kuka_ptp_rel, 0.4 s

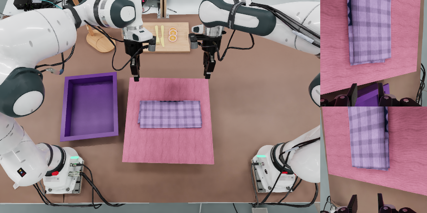R joints 41 15 -9 -102 21 86 -61, 351 -184 273, -59 0 -81, 81 -3 -59, 32. L joints -46 19 9 -97 -23 87 58, 343 136 272, -58 -1 -81, -81 1 58, 32. Camera -87 23 1038, 35 1 -94, -1 -100 -1

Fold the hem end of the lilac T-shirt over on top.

R: PTP_REL {A1 -0.14, A2 -5.13, A3 0.70, A4 -3.16, A5 -2.81, A6 2.11, A7 1.47}
R: GRIP(32.3)
L: PTP_REL {A1 -0.16, A2 -4.89, A3 -0.42, A4 -3.29, A5 2.70, A6 2.17, A7 -1.35}
L: GRIP(31.6)
